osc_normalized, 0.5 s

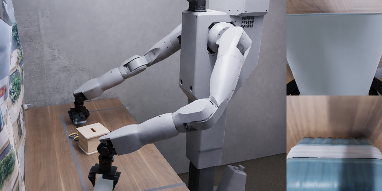R 661 -571 16, 2 -31 -95, 100 9 -1, 88. L 662 260 47, 7 -8 -99, -90 43 -10, 89. Base. Head 0 55. Camera 889 1486 936, -30 -89 -34, -95 32 0

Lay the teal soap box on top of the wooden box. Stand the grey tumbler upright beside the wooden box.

[0.010, 0.002, 0.000, 0.002, -0.010, 0.005, -0.09, 0.002, 0.000, 0.000, 0.000, -0.004, -0.001, -0.09, 0.000, 0.000, 0.000, 0.000, 0.000]
